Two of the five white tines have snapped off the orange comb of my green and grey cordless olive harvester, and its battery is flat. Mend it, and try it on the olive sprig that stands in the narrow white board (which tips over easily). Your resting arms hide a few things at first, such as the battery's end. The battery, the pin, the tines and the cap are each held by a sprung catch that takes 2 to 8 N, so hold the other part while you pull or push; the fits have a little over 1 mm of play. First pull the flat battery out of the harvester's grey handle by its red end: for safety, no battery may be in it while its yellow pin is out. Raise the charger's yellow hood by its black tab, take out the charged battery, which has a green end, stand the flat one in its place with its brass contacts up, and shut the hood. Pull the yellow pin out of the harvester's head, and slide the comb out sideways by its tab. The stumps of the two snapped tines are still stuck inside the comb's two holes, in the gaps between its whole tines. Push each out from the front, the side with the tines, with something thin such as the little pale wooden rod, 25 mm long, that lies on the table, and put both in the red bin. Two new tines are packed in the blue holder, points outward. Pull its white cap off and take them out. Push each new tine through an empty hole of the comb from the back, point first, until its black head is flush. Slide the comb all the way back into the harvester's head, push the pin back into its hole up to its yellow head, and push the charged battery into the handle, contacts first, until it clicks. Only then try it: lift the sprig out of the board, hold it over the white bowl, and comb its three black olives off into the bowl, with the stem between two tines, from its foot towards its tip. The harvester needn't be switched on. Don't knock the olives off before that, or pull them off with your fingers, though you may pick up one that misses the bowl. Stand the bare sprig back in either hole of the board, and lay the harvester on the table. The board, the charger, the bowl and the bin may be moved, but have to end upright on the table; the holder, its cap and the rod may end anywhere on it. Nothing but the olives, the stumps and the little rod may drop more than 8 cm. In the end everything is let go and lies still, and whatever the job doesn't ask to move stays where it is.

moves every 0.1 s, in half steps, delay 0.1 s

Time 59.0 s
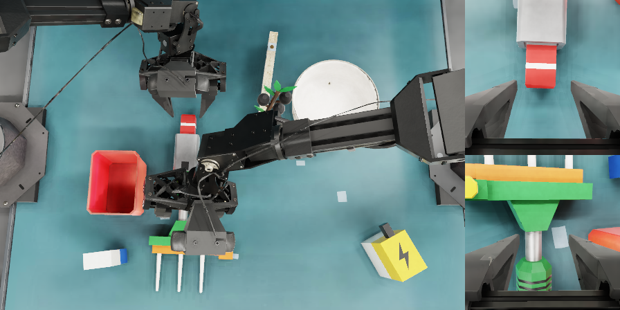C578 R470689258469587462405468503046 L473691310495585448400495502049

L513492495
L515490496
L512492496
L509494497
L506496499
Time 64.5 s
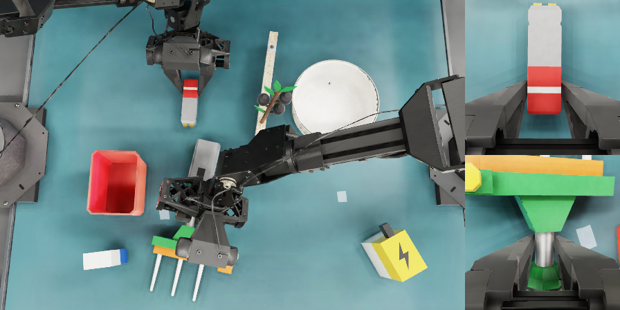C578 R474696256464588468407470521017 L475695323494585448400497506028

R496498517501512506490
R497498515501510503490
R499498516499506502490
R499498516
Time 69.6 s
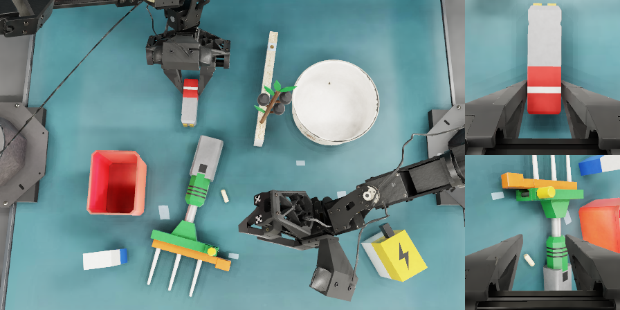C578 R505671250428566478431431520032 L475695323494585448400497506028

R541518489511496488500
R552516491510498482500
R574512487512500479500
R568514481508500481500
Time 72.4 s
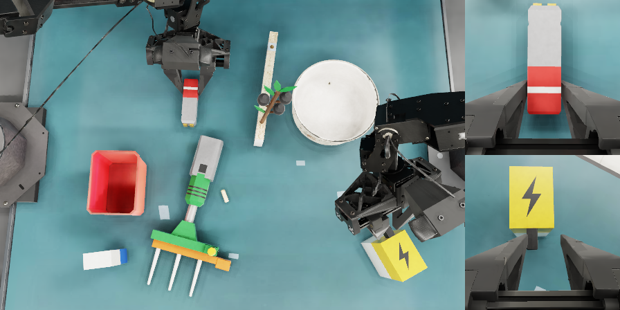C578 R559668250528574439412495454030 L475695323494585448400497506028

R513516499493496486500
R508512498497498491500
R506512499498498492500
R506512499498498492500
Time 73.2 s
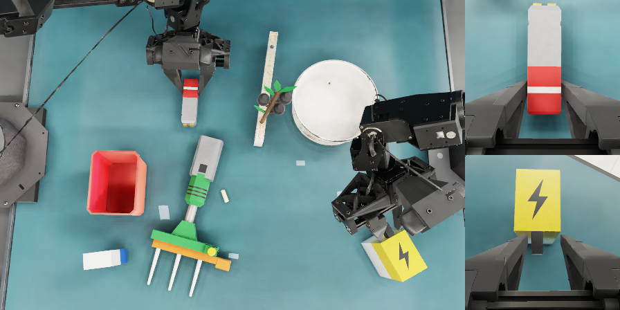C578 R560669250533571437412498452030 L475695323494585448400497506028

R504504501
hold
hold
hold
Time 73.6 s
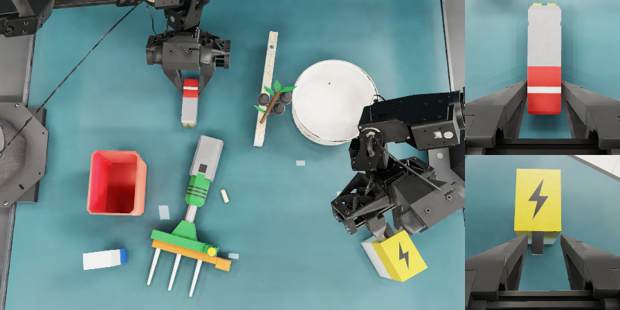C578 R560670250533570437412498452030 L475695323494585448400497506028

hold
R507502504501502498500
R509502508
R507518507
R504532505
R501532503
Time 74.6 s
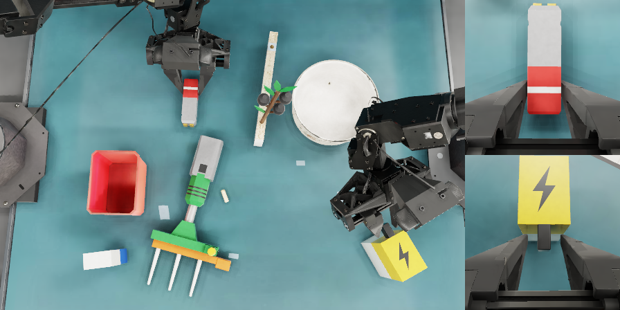C578 R561675251533570437412499453030 L475695323494585448400497506028

R500504500500500500495
R500502500500500500495
R500502500500500500495
R500502500500500500495
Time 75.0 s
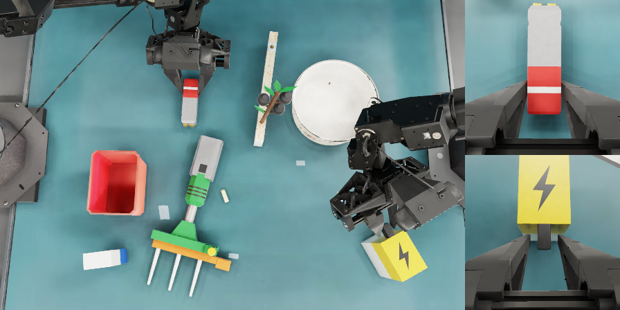C578 R561675251533570437412499453023 L475695323494585448400497506028

R500502500500500500495
hold
hold
hold
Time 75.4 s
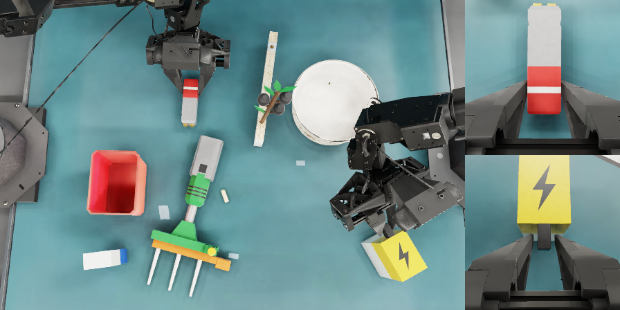C578 R561676251533570437412499453019 L475695323494585448400497506028

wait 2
R500500500500500500495
R500498500500500500495
R500500500500500500495
R500500500500500500495
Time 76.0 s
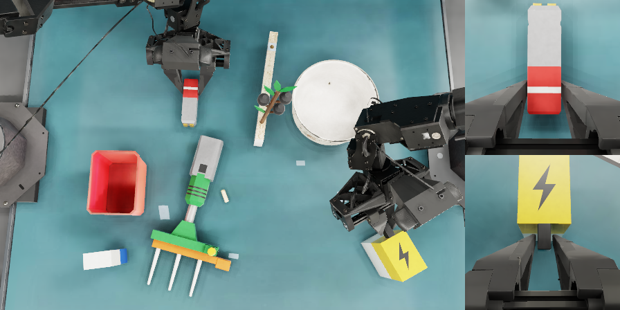C578 R561676251533570437412499453014 L475695323494585448400497506028

R500500500500500500495
R500500500500500500495
R500500500500500500495
R500500500500500500495
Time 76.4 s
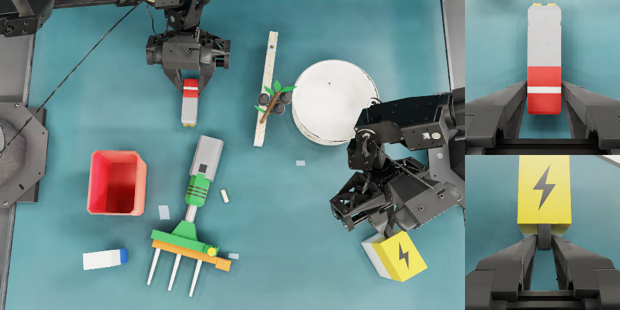C578 R561676251533570437412499453012 L475695323494585448400497506028

R507476486500500500509
R516452472
R524438454505500503500
R529440442510498507500
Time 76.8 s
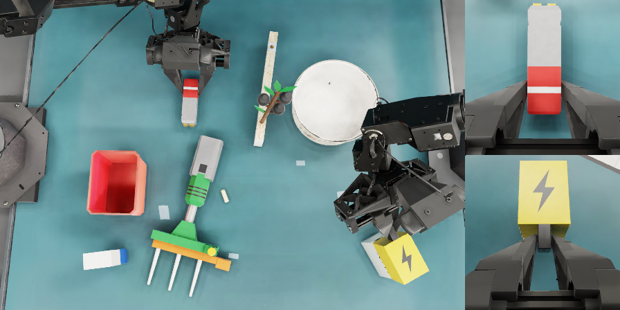C578 R563670248532571437411500455012 L475695323494585448400497506028

R528456444521496512500
R525468452531494518500
R516478458536494525500
R512480460538494526500
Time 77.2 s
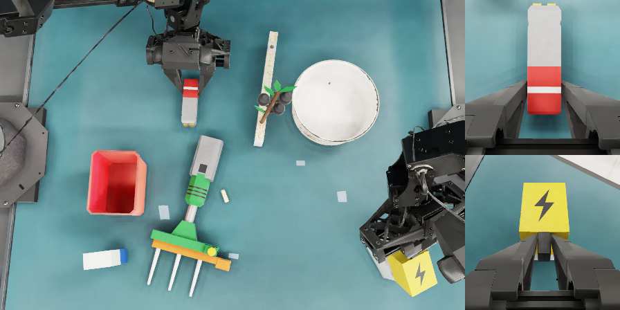C578 R568665241527583451411502454012 L475695323494585448400497506028

R510486461538496526500
R512490460538494526500
R512494460538494526500
R512494460538494526500
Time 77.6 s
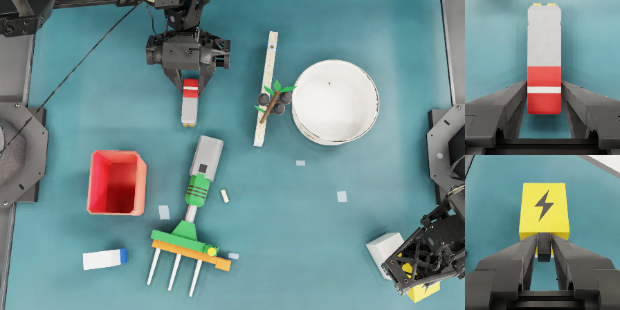C578 R571664235515595472411501455012 L475695323494585448400497506028

R514498458540494527500
R512504460541492525500
R512508460539492524500
R512510460539494524500
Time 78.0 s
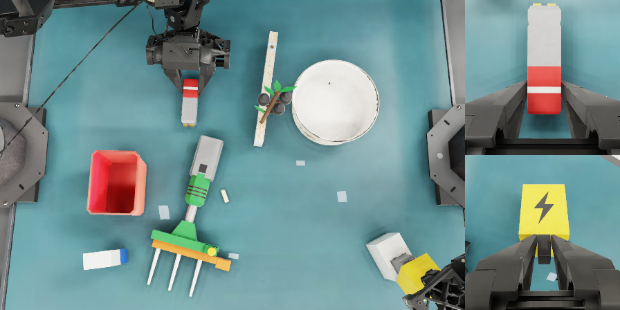C578 R573665230502600496411500455012 L475695323494585448400497506028

R512512465540496522500
R509510465536496522500
R505508475525496517500
R503508478518496512500
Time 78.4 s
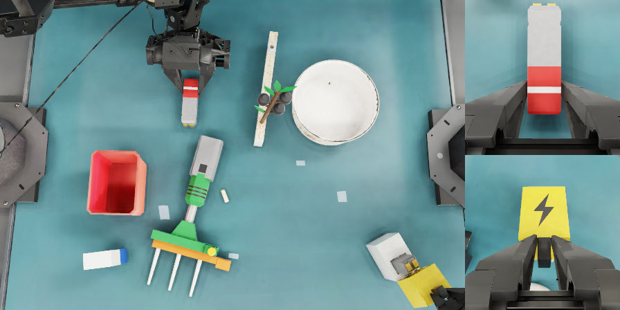C578 R576667226491598518412501453012 L475695323494585448400497506028

R502508482515498510500
R502508482515498510500
R501506484513498509500
R500508486513498509500
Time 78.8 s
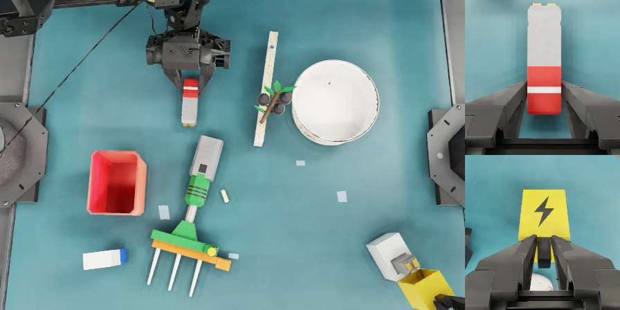C578 R578669223487595527412501453012 L475695323494585448400497506028

R498506484512500511500
R496502488508500510500
R495496489503500507500
R493494493
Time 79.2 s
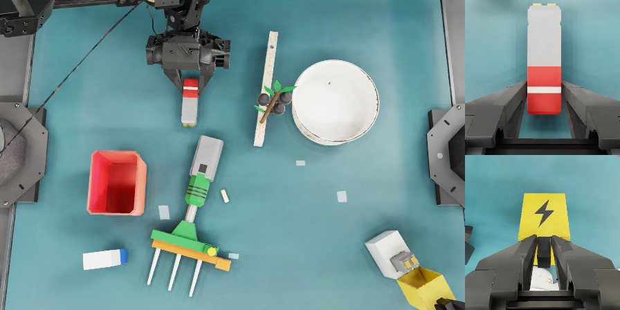C578 R578671223484593533412502453012 L475695323494585448400497506028

R494494491
R493492493
R493492493
R496494492
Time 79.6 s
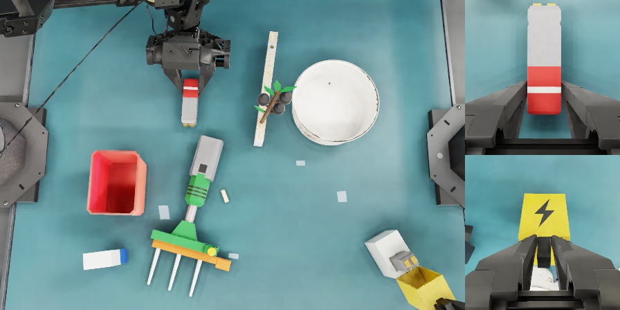C578 R578671223484593534412502453012 L475695323494585448400497506028

R496492492
R497494493
R498496496
hold
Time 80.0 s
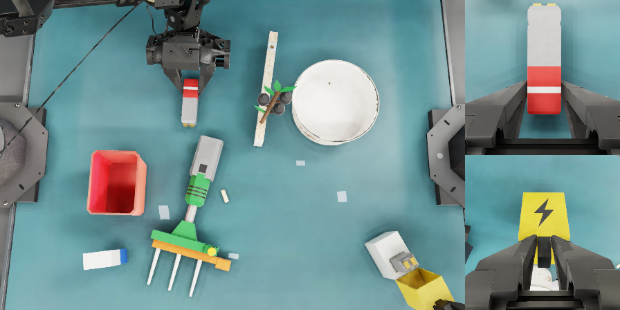C578 R577670222483593533412500453012 L475695323494585448400497506028

hold
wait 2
R501498498498500499518
R501500498498500499518
R500500500500500500511
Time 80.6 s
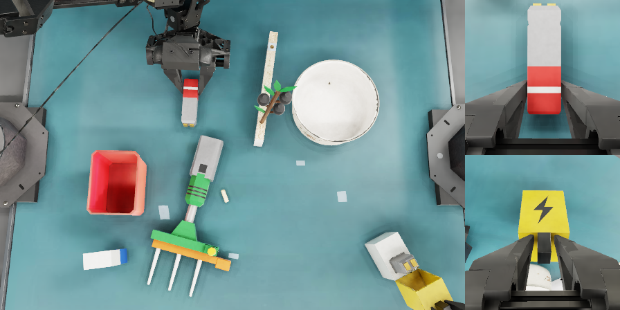C578 R577670222483593533412500453028 L475695323494585448400497506028

hold
hold
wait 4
R500474500
R502450501
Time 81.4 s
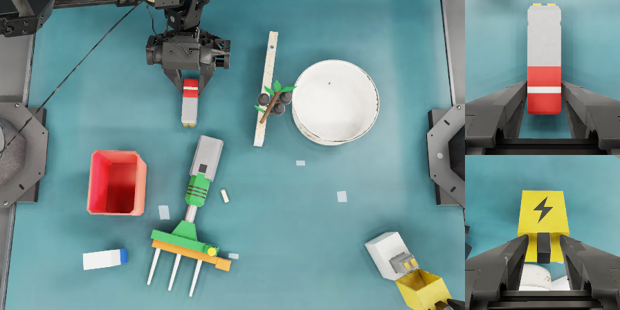C578 R577669222483593533412500453029 L475695323494585448400497506028

R499446502487500491500
R497456505472500484500
R492466512464502478500
R491476520462504477500
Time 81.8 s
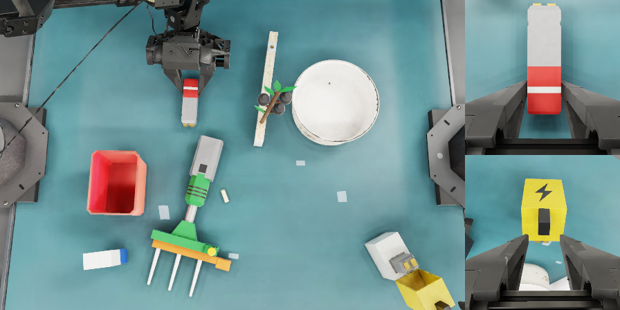C578 R577660222490597520412500452029 L475695323494585448400497506028

R490490529464504475519
R490498537466504475519
R484510542467506473511
R481518545466506472500
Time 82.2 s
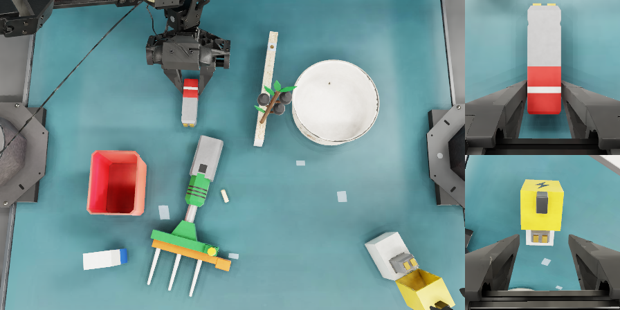C578 R574657227503600498413502451047 L475695323494585448400497506028

R479526546466506472500
R480530544465504474500
R484534542462504474500
R485536540461506476500
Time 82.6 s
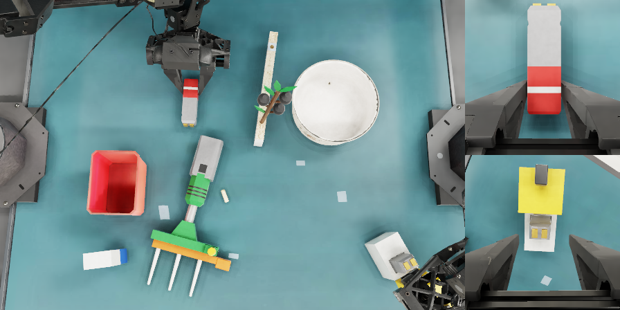C578 R569661235517596476414503450047 L475695323494585448400497506028

R488542540461508476500
R491542535464508478500
R497534522475508480500
R503534514478508483500
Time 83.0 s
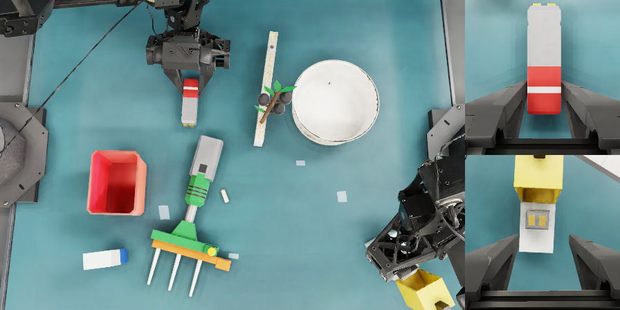C578 R565665241523587456413499451047 L475695323494585448400497506028

R506534509478506483500
R506534509479506481500
R506526506482506483500
R511524502484504484500
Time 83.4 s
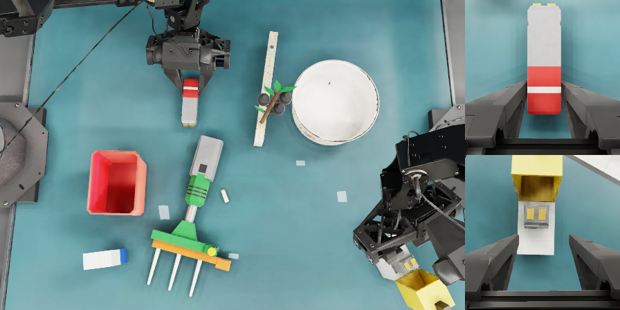C578 R564669243527580446412498452047 L475695323494585448400497506028

R513524499483504486500
R514524497481504485500
R512524496481504485500
R512522496483502486500
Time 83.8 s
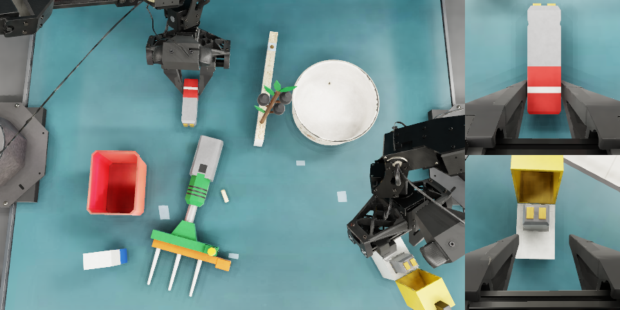C578 R564672242530573438412496453047 L475695323494585448400497506028

R514516497489502488500
R513512499493502488500
R514508497497502491500
R512506496497502491500
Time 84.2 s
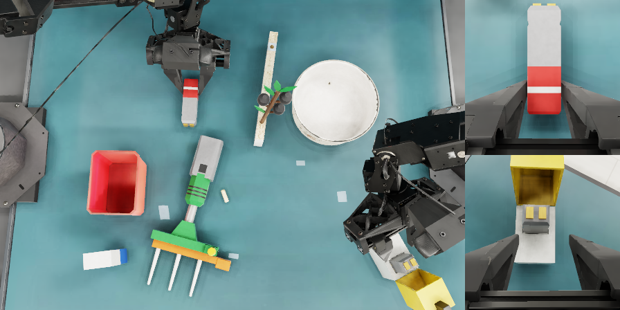C578 R565673242532570436412496453047 L475695323494585448400497506028

R511506498498502492500
R513508499498502492500
R508504498499502494500
R506502499
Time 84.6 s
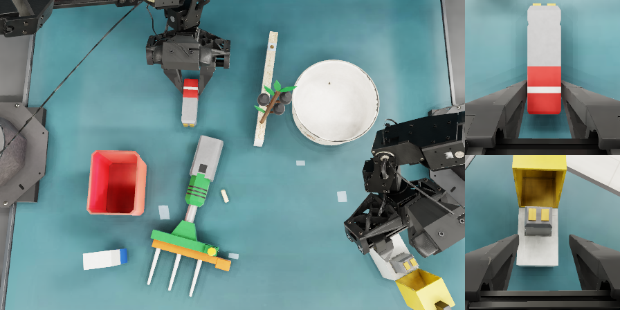C578 R566674242533568435412498453047 L475695323494585448400497506028

hold
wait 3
R506510492
R513518485501502498500
R517526478504502498500
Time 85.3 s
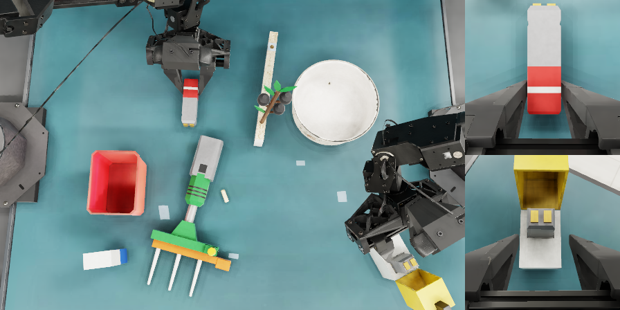C578 R567675241533568434411499455047 L475695323494585448400497506028

R518526473
R515522478
R510516485
R507510490
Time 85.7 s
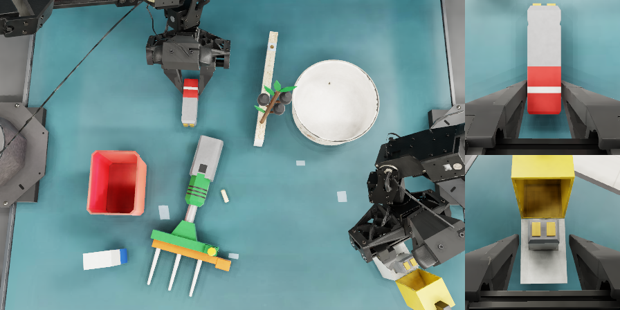C578 R569679238533568435410501456047 L475695323494585448400497506028

R506508492
R504504493501498503488
R503504495501498503488
R503502495501496503492
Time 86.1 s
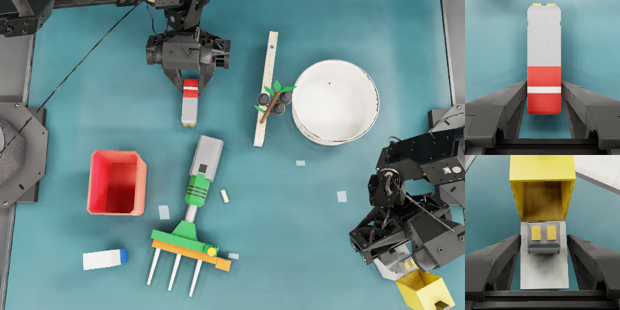C578 R569680237532568435410501456037 L475695323494585448400497506028

R504500498
hold
hold
hold
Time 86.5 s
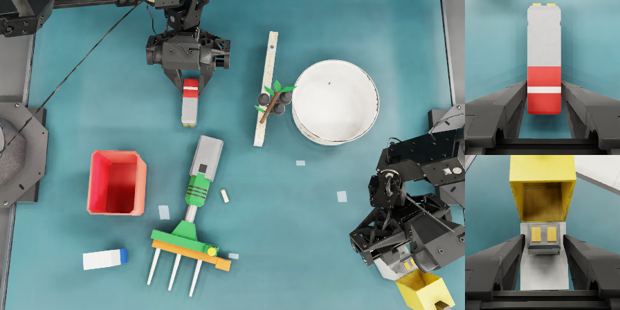C578 R569680237533569435410501456035 L475695323494585448400497506028

R501500498500498500479
R500500500500500500479
R498500499500500500488
R498500499500500500488
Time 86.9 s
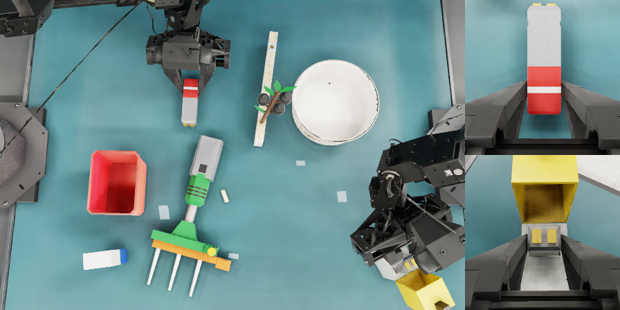C578 R570680237533569435411501455028 L475695323494585448400497506028

R498500499500500500488
R498474499
R500446500
R498428499
R496422499
R494420498
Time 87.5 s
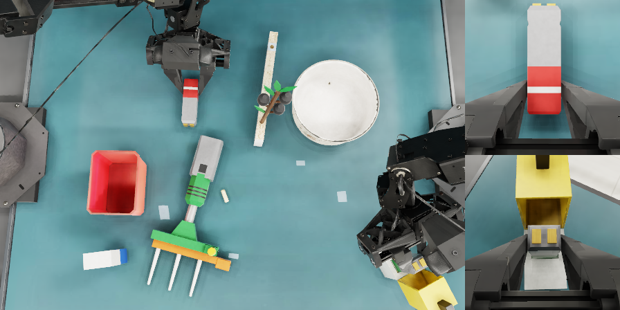C578 R571670237534569436411501455028 L475695323494585448400497506028

R494420498
R484446502514504497490
R473474504526508494490
R464492503536510493490
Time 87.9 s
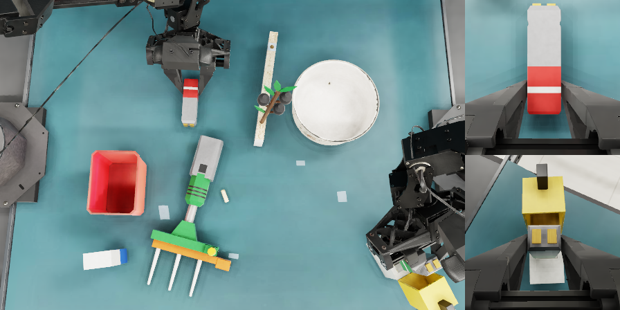C578 R569662238534573440410508457028 L475695323494585448400497506028

R459498504538512494490
R453500505539512495490
R445500506539514500490
R441502506539514502490
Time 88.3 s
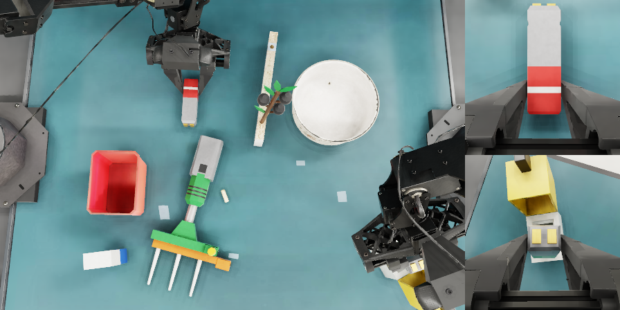C578 R563663239534584457408522468028 L475695323494585448400497506028

R439504505538512504490
R439508505540512505490
R442512504540510505490
R445516504542508506490
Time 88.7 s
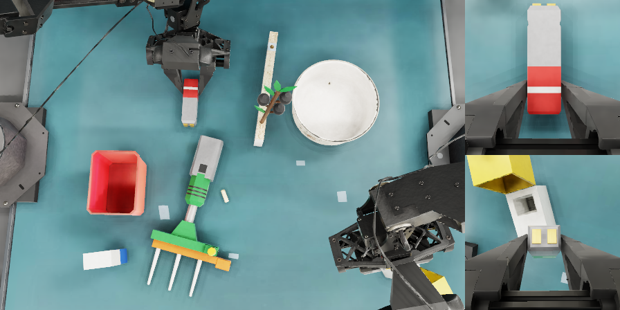C578 R554666241532592477406528482028 L475695323494585448400497506028

R447518503540508508490
R450520502539508510490
R452522504539508510490
R453522505539508510490
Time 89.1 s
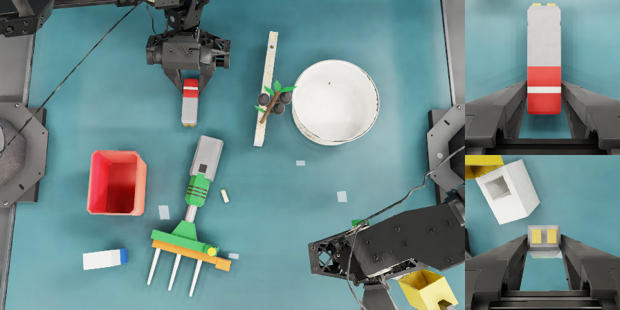C578 R547671243529596500404529495028 L475695323494585448400497506028

R451524505539508510490
R449524507541510511490
R448524509540510512490
R449526507540512512490
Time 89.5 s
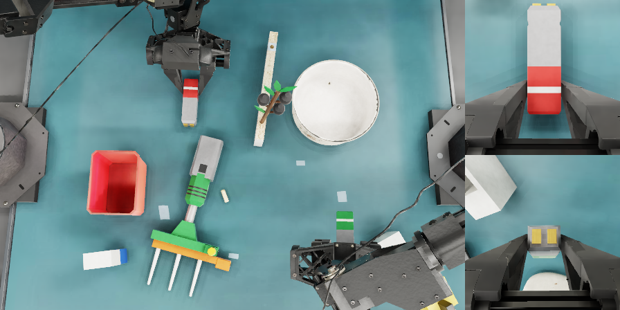C578 R541677245527594523404525508028 L475695323494585448400497506028

R449526507538512511490
R451528508537514513490
R454532507537514513490
R456536509539514514490
